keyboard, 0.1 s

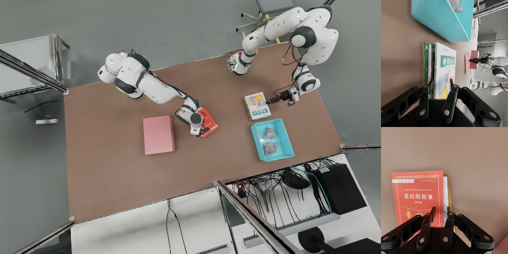R 62 1132 241, 8 99 7, -83 11 -55, 34. L 688 1093 448, -80 55 -24, -53 -83 -16, 46. Camera 1167, 0 98 20, 100 0 0

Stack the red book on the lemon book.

R> f1 L> d6 r5 w2 x1
